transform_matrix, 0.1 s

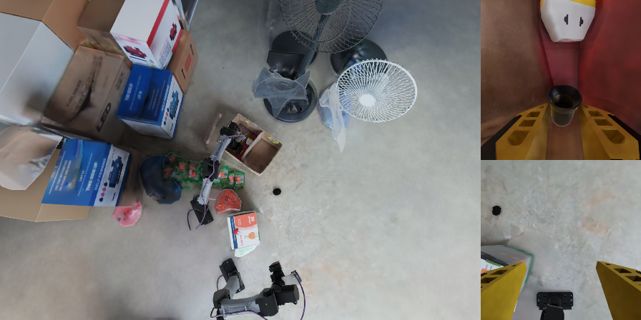R 275 -271 308, 48 0 -88, -1 -100 0, 93. L 397 484 60, 24 -36 -90, 36 -83 42, 35. Camera 224 114 1452, 11 21 -97, 89 -45 0
right matrix: 0.878 -0.006 0.479 0.275 -0.004 -1.000 -0.005 -0.271 0.479 0.002 -0.878 0.308; gripper: 0.093
left matrix: 0.903 0.358 0.237 0.397 0.423 -0.833 -0.355 0.484 0.070 0.421 -0.904 0.060; gripper: 0.035

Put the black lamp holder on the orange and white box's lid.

right matrix: 0.878 -0.006 0.479 0.274 -0.004 -1.000 -0.004 -0.271 0.479 0.002 -0.878 0.308
left matrix: 0.868 0.267 0.418 0.390 0.393 -0.884 -0.251 0.488 0.302 0.382 -0.873 0.172; gripper: 0.000
